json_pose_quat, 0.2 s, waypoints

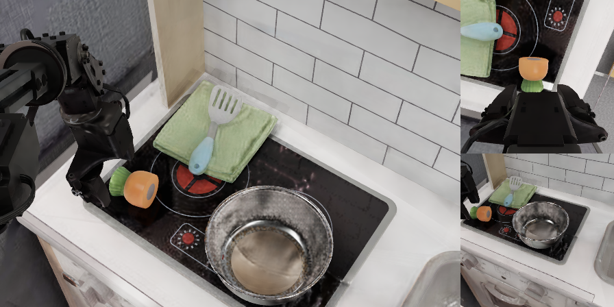R 261 176 41, 3 -10 -99, -95 -31 0, 50. Camera 37 -147 582, 47 35 -81, 60 -80 0
{"arm": {"position": [0.261, 0.176, 0.041], "rotation": [0.033, 0.808, -0.586, 0.043], "gripper": 0.050}}

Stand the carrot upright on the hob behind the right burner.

{"arm": {"position": [0.262, 0.174, 0.032], "rotation": [0.034, 0.807, -0.588, 0.043], "gripper": 0.051}}
